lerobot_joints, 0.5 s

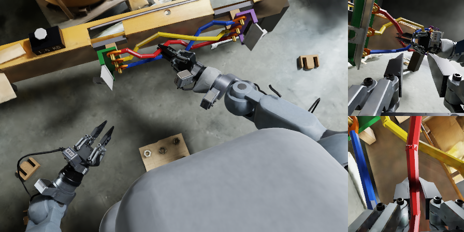R joints -70 54 -5 93 -41 11 18, 471 -70 283, 83 56 -6, 29 -34 89, 13. L joints 95 -47 -19 -88 -58 -30 59, 289 158 305, 55 -83 10, -80 -49 34, 30. Camera 101 23 1206, 16 -6 -98, -35 -94 0
{"right_j1.pos": -70.4, "right_j2.pos": 54.4, "right_j3.pos": -4.9, "right_j4.pos": 92.9, "right_j5.pos": -41.2, "right_j6.pos": 10.7, "right_j7.pos": 18.0, "right_grip.pos": 13, "left_j1.pos": 95.3, "left_j2.pos": -46.8, "left_j3.pos": -18.9, "left_j4.pos": -88.0, "left_j5.pos": -57.5, "left_j6.pos": -29.9, "left_j7.pos": 59.3, "left_grip.pos": 29}

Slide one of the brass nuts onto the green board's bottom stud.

{"right_j1.pos": -73.5, "right_j2.pos": 52.1, "right_j3.pos": -4.1, "right_j4.pos": 94.6, "right_j5.pos": -41.4, "right_j6.pos": 10.9, "right_j7.pos": 20.6, "right_grip.pos": 25, "left_j1.pos": 93.8, "left_j2.pos": -42.5, "left_j3.pos": -18.8, "left_j4.pos": -90.4, "left_j5.pos": -38.4, "left_j6.pos": -24.3, "left_j7.pos": 52.5, "left_grip.pos": 41}
